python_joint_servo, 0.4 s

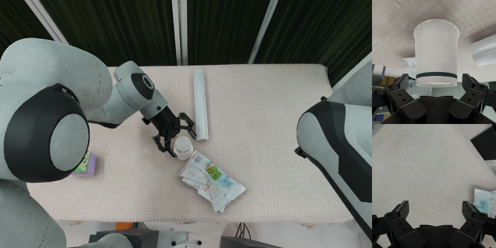R joints 1 -32 -6 -155 -4 122 79, 353 -285 254, -1 0 -100, -80 59 1, 85. L joints 10 25 -17 -130 -40 112 -72, 363 50 74, -54 -62 -57, 76 -65 -1, 85. Camera 119 19 871, 38 4 -92, 8 -100 -1
right.servo_j([0.017, -0.566, -0.109, -2.706, -0.072, 2.134, 1.383])
right.gripper.move(0.085)
left.servo_j([0.174, 0.431, -0.299, -2.277, -0.696, 1.957, -1.263])
left.gripper.move(0.085)

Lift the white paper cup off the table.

left.servo_j([0.160, 0.447, -0.310, -2.291, -0.715, 1.992, -1.255])
